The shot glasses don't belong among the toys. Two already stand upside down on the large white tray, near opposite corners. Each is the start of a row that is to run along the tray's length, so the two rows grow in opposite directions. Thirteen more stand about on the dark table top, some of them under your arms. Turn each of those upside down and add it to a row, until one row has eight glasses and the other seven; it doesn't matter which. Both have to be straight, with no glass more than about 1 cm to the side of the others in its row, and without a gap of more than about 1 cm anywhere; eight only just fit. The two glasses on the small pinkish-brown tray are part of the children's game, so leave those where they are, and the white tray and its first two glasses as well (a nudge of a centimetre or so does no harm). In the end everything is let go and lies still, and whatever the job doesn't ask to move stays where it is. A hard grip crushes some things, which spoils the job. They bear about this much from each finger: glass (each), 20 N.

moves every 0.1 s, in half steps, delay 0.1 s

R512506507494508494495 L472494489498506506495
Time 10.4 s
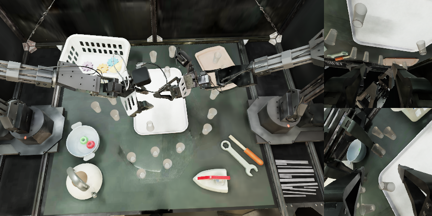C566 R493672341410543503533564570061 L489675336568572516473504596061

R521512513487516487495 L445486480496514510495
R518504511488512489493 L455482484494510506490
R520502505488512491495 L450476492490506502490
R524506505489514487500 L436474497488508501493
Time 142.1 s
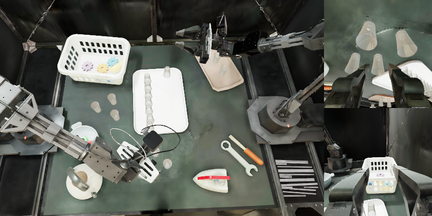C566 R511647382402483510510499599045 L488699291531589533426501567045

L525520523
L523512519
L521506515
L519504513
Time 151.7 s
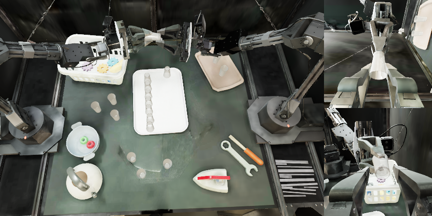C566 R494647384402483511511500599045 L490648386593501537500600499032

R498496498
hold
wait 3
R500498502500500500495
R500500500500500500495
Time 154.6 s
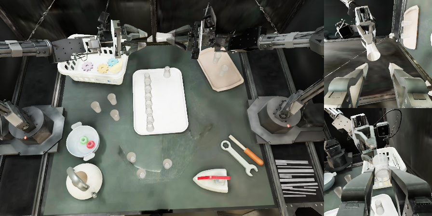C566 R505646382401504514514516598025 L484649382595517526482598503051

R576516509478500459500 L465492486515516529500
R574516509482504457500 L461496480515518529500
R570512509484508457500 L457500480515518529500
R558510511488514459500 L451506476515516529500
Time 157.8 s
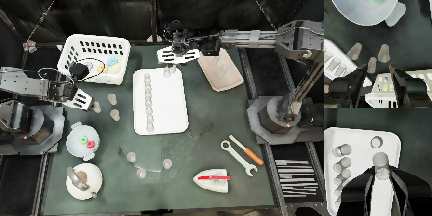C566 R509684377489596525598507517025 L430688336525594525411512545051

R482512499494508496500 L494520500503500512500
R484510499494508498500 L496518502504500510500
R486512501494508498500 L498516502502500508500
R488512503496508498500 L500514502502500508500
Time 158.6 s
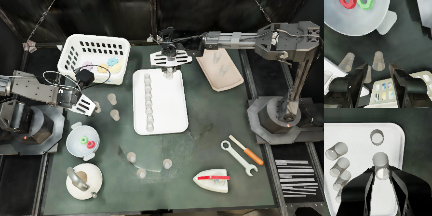C566 R507690375499599517600499510025 L428693336515595526412501548051

R492496510 L502504502
R492496510 L504504502
R492494510 L504502502
R496496510 L504502504
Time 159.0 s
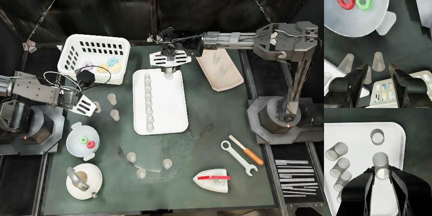C566 R506690375499599517600500509025 L428693336514595527412500547051

R496496508 L504502502
R498498504
hold
hold
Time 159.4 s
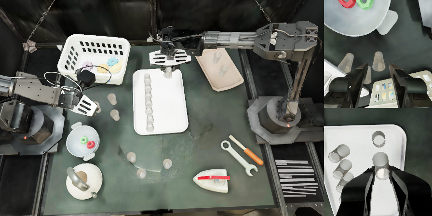C566 R506690376498598517600501508025 L429693336514595527412500547051

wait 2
R500530494 L502506504
R498552490 L504514508
R503550488 L502512508
R506544490 L499518512
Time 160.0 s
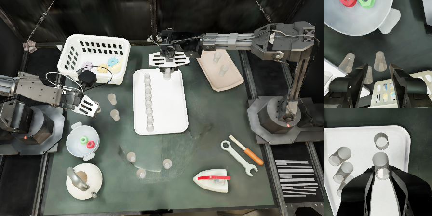C566 R505695376496598518600502507025 L430694336515595527412501547051

R508544490 L499524514
R508538490 L499532518
R508530490 L499534518
R509518488 L495526514
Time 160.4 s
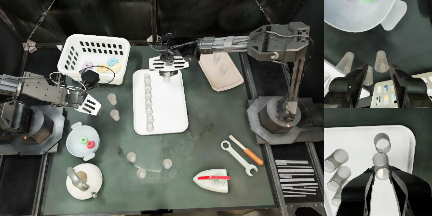C566 R504699376496598518600502507025 L432698339516595527411501546051

R508514490 L495522512
R508512494 L494524510
R508512492 L494524510
R508508494 L490520508
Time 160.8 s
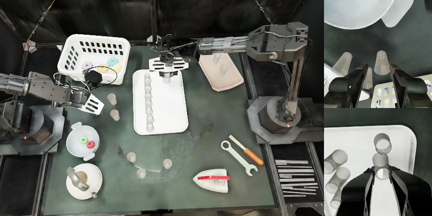C566 R505700376497598518600502507025 L433701340516595527412501547051

R508510494 L492518508
R508510496 L492518510
R508510496 L494520510
R508510498 L492516508
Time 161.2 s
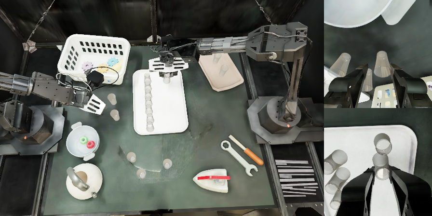C566 R504701376497598518600502507025 L434703342516595527412501547051

R508508496 L490512504
R508506496 L488508501
R508506498 L488506501
R508504498 L488506501
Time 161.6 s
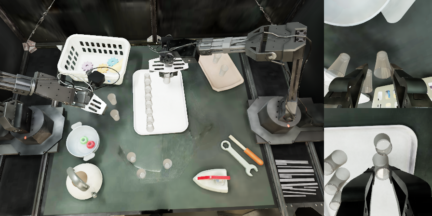C566 R505701376497598518600502507025 L434704342516595527412501547051

R508506498 L488506501
R506504498 L490504502
L494502502
hold
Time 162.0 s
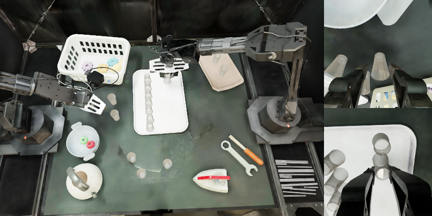C566 R505702376498598518600501508025 L432705343514595527412500547051

hold
hold
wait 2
R500500500500500500521 L500500500500500498495
R498500500500500500521 L500500500500500500495
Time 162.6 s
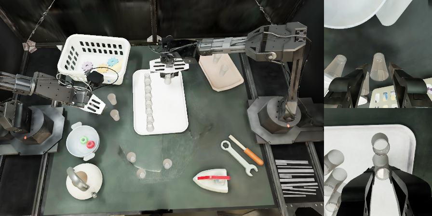C566 R506702376498598518600501508032 L432705342514595527411500546049

R500500500500500500513 L500500500500500500490
L500500500500500500490
L502500498500500500490
L502498500500500500490
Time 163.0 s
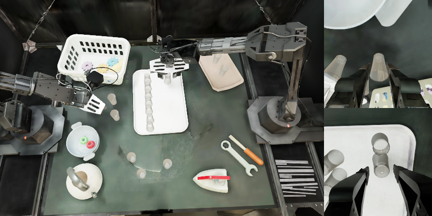C566 R506702376498598518600501508045 L432705342514595527411500546036

L502498500500500500490
L502498500500500500490
L502498500500500498495
L502498500500500498495
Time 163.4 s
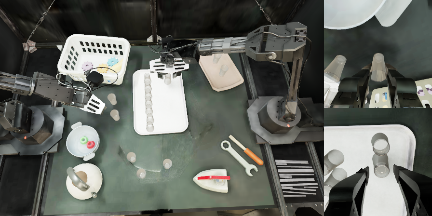C566 R506702376498598518600501508045 L432705342514595527411500546031

L502498500500500498495
L500500500500500500505
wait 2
R498470500506494506500 L502480500498498494500
R498440500512488511500 L502460502497498488500
R498412502519482521500 L502444508493496478500
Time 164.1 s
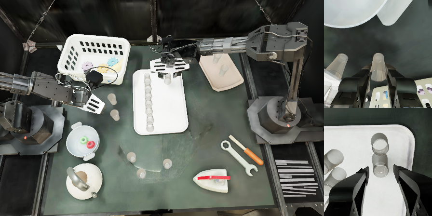C566 R506699377496598520599502510045 L432702342518595526411504546031

R500402500525476525500 L502438510491494474500
R506404496527470527500 L501432516489492469500
R514408497527468527500 L503430516489492469500
R524412501525466527500 L507426522487490467500
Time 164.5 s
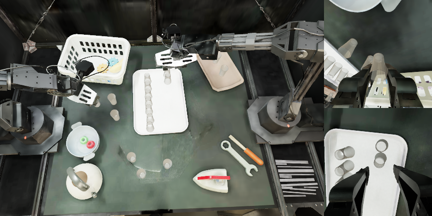C566 R508683378477592532595514527045 L433690345534592522412522543031

R532416503523466525500 L515420527489490467500
R536418510523466525500 L522418535490490466500
R539422516521468525500 L526418539490492466500
R539428516519468525500 L534418546490492466500
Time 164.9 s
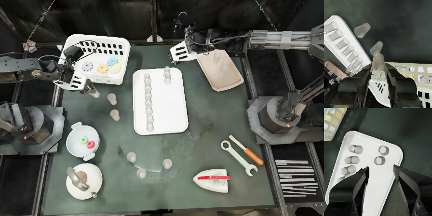C566 R514668378456582537583522551045 L435677350550585518417542538031

R537430516517468525500 L540416550488492465500
R533436513515470527500 L550418552487492467500
R529442513513470527500 L554420554489492467500
R523454513509474524500 L556430551489494469500
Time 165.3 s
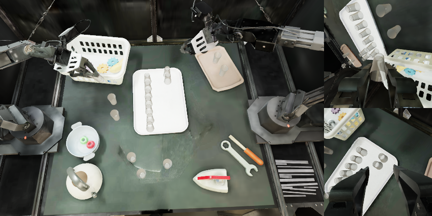C566 R521656381437570534566524571045 L443663358565574515426560530031

R518466511505478522500 L556434551491494470500
R510478506501486518500 L544452540493496478500
R506482506501486518500 L548460542493496478500
R504484506503482520500 L558460547493496474500
